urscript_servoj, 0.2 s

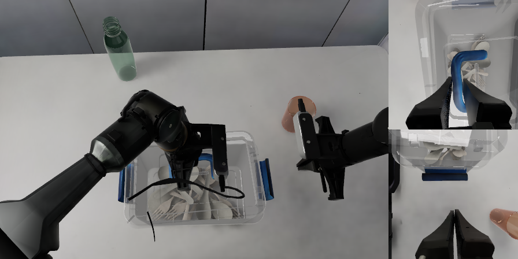R joints -3 81 -54 25 68 -101, 243 -233 165, 4 38 -92, 100 -3 3, 0. L joints -43 103 -87 -12 67 50, 268 5 180, 3 -24 -97, -100 -3 -3, 15. Camera 45 10 834, 40 -2 -92, -5 -100 0
servoj([-0.0563, 1.4157, -0.9339, 0.4298, 1.1842, -1.7636]) # right
rq_move(255) # right
servoj([-0.7428, 1.8059, -1.5252, -0.2013, 1.1729, 0.8773]) # left
rq_move(213) # left

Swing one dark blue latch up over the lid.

servoj([-0.7573, 1.8014, -1.5454, -0.2098, 1.1791, 0.9077]) # left
rq_move(255) # left
